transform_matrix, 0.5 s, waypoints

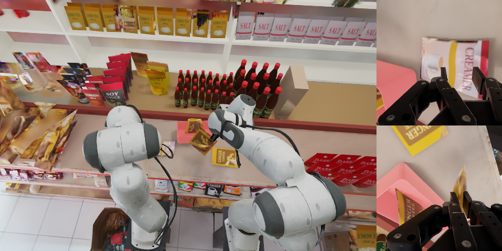R 369 -55 214, -6 32 -95, -84 50 22, 12. L 368 264 66, 4 -51 -86, -7 86 -51, 40. Camera -153 39 1250, 50 3 -87, 7 -100 1
right matrix: -0.542 -0.838 -0.063 0.369 -0.807 0.498 0.317 -0.055 -0.234 0.223 -0.946 0.214; gripper: 0.012
left matrix: -0.997 -0.070 0.043 0.368 -0.082 0.856 -0.510 0.264 -0.001 -0.512 -0.859 0.066; gripper: 0.040

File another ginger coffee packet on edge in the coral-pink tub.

right matrix: -0.161 -0.985 0.067 0.424 -0.977 0.169 0.131 -0.022 -0.140 -0.044 -0.989 0.251; gripper: 0.000
left matrix: -0.996 -0.071 0.047 0.374 -0.085 0.828 -0.554 0.279 0.001 -0.556 -0.831 0.051
